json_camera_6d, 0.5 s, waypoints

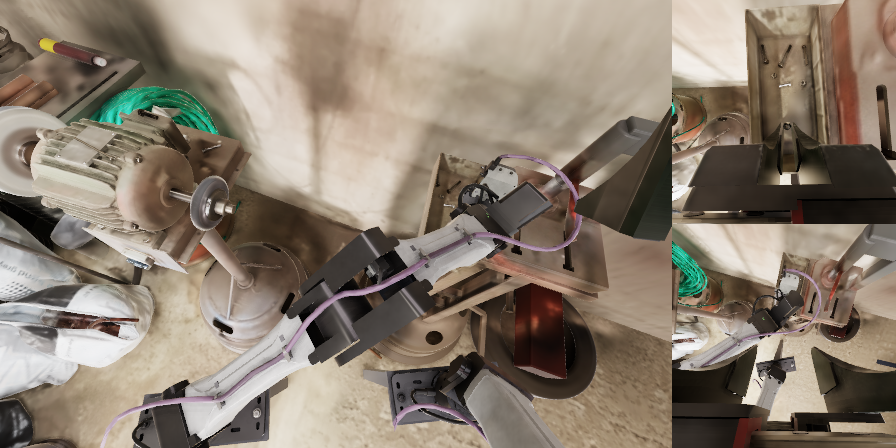R 279 -15 243, 5 -29 96, 99 13 -2, 87. L 293 -17 635, 25 -36 90, 93 35 -12, 13. Camera 1552, 4 -47 -88
{"right": {"position": [0.279, -0.015, 0.243], "rotation": [0.115, -0.949, -0.292, 0.992, 0.125, -0.016], "gripper": 0.087}, "left": {"position": [0.293, -0.017, 0.635], "rotation": [0.272, -0.864, -0.424, 0.930, 0.350, -0.117], "gripper": 0.013}}

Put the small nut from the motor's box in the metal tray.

{"right": {"position": [0.279, -0.015, 0.243], "rotation": [0.114, -0.950, -0.291, 0.992, 0.124, -0.015], "gripper": 0.087}, "left": {"position": [0.296, -0.017, 0.650], "rotation": [0.262, -0.864, -0.430, 0.931, 0.344, -0.124], "gripper": 0.000}}
